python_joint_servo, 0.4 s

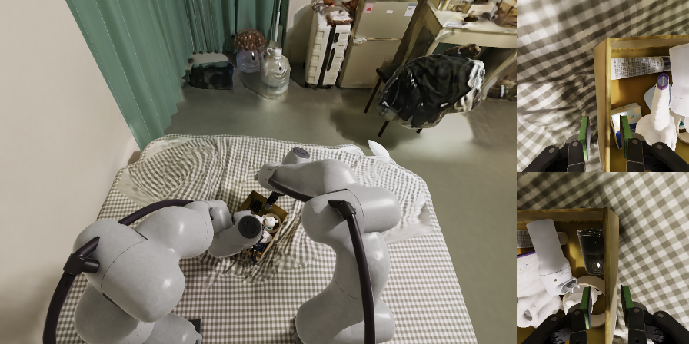R joints 1 21 11 -128 25 143 -66, 507 -100 76, -11 31 -94, 83 -50 -26, 37. L joints -20 1 -17 -158 39 161 -128, 327 20 89, 22 10 -97, 81 -58 12, 37. Camera -90 -16 1215, 56 -3 -83, -3 -100 1
right.servo_j([0.019, 0.364, 0.187, -2.233, 0.429, 2.495, -1.149])
right.gripper.move(0.037)
left.servo_j([-0.344, 0.010, -0.293, -2.756, 0.686, 2.818, -2.235])
left.gripper.move(0.037)

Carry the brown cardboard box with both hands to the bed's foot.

right.servo_j([0.027, 0.365, 0.185, -2.234, 0.428, 2.502, -1.161])
left.servo_j([-0.342, 0.032, -0.292, -2.750, 0.744, 2.835, -2.301])
left.gripper.move(0.038)
